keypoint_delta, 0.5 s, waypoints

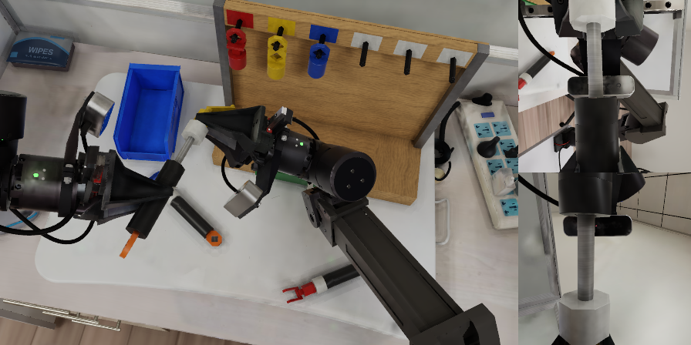R -69 490 289, -91 -40 13, 40 -91 -4, 19. L -112 475 184, 91 40 7, 41 -91 -4, 24. Camera 817, 0 91 41, 100 0 0

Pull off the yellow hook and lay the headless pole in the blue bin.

R500501501508480501494515502 L500500500490521501510477500
